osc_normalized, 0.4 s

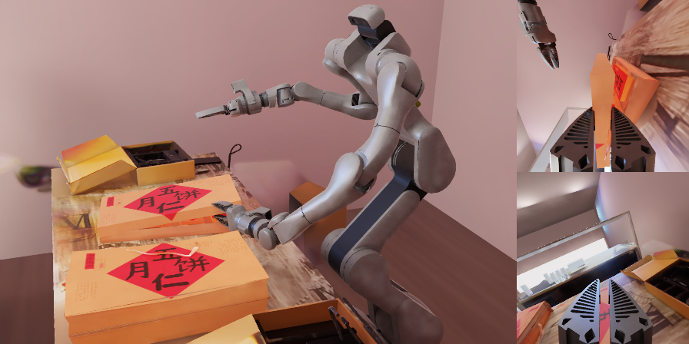R 431 -500 355, 96 -18 -20, -24 -89 -38, 21. L 464 -183 91, 28 -96 -10, -13 7 -99, 38. Base. Camera 983 1627 919, -33 -88 -34, -94 35 0

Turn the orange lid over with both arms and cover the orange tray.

[0.000, 0.000, 0.000, 0.000, 0.000, 0.000, 0.63, 0.001, -0.002, -0.037, -0.019, 0.010, 0.005, 1.00, 0.000, 0.000, 0.000]
